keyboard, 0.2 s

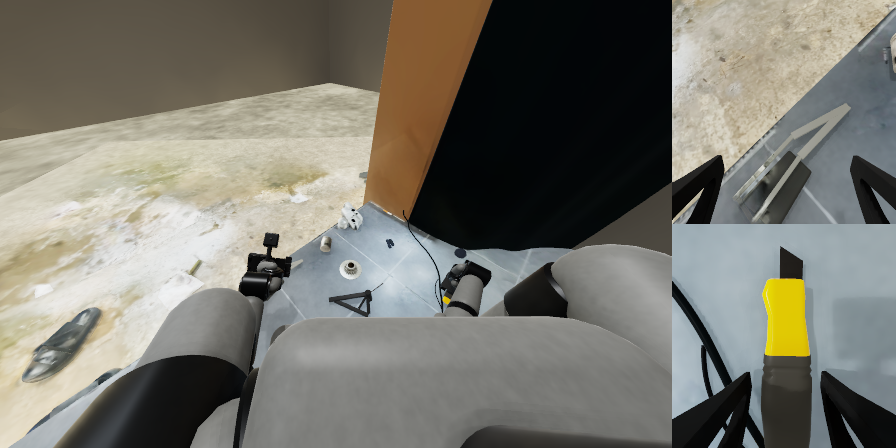R 465 728 339, 22 94 26, 76 0 -65, 49. L -228 575 383, -14 66 73, 98 20 1, 89. Base. Camera 747, 0 71 70, 100 0 0

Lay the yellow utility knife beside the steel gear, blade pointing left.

R> x42
